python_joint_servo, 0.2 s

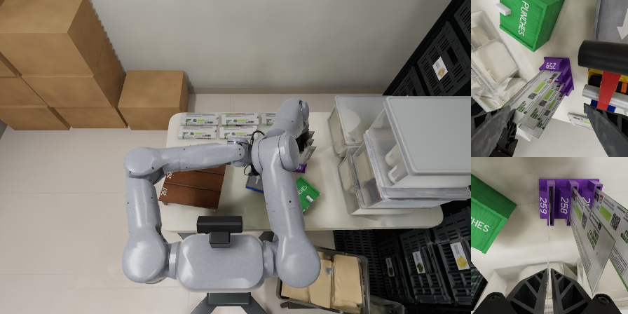R joints -151 101 60 -68 99 -1 56, 499 -355 221, -4 -39 -92, 98 -17 3, 2. L joints -1 -74 6 -95 29 -14 -40, 425 -198 247, 27 -63 -73, 37 77 -52, 74. Camera -91 -32 1212, 48 -1 -88, -1 -100 1
right.servo_j([-2.638, 1.766, 1.044, -1.181, 1.726, -0.014, 0.984])
right.gripper.move(0.002)
left.servo_j([-0.012, -1.295, 0.113, -1.652, 0.506, -0.250, -0.690])
left.gripper.move(0.074)

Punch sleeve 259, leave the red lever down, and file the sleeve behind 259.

right.servo_j([-2.652, 1.780, 1.048, -1.182, 1.728, 0.007, 0.975])
right.gripper.move(0.000)
left.gripper.move(0.075)
